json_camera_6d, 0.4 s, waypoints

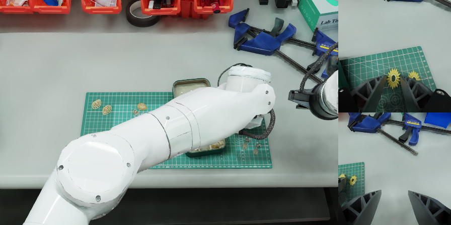R 320 -10 907, 8 8 99, 98 15 -9, 42. L 168 -14 1028, 12 4 99, 98 18 -13, 22. Camera 850, 0 -57 -82
{"right": {"position": [0.320, -0.010, 0.907], "rotation": [0.153, -0.986, 0.069, 0.985, 0.147, -0.094], "gripper": 0.042}, "left": {"position": [0.168, -0.014, 1.028], "rotation": [0.181, -0.983, 0.021, 0.976, 0.177, -0.128], "gripper": 0.022}}

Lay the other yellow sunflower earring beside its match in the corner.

{"right": {"position": [0.320, -0.010, 0.907], "rotation": [0.153, -0.986, 0.069, 0.985, 0.147, -0.094], "gripper": 0.043}, "left": {"position": [0.168, -0.014, 1.029], "rotation": [0.184, -0.983, 0.020, 0.975, 0.181, -0.127], "gripper": 0.037}}
